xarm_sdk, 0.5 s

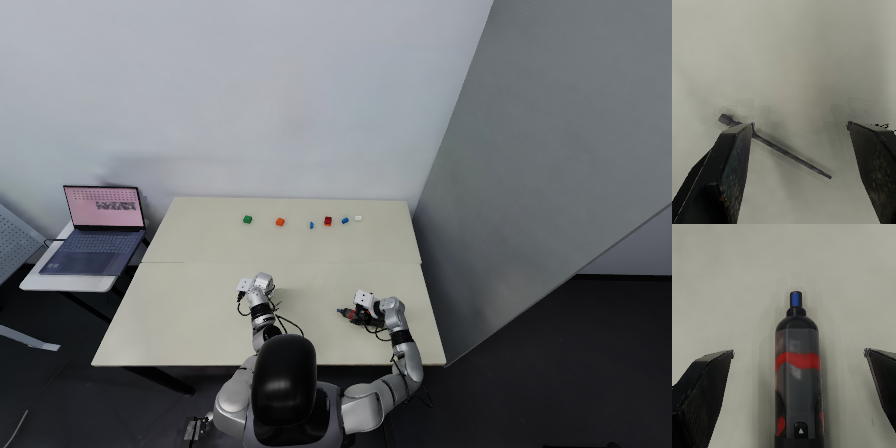R 319 -168 60, 22 67 -71, 95 -32 0, 74. L 371 164 40, 7 18 -98, 97 -24 3, 53. Camera -77 -62 1004, 65 -4 -76, -2 -100 3
right.set_servo_cartesian([319.3, -168.1, 59.7, -179.7, -44.8, 71.2])
right.set_gripper_position(764)
left.set_servo_cartesian([370.6, 164.4, 40.3, 178.5, -11.0, 76.3])
left.set_gripper_position(545)

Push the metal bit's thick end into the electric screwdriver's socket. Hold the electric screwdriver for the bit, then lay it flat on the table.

right.set_servo_cartesian([319.1, -168.2, 59.4, -179.7, -44.8, 71.1])
right.set_gripper_position(763)
left.set_servo_cartesian([361.2, 146.9, 50.7, 179.6, -10.8, 97.2])
left.set_gripper_position(527)
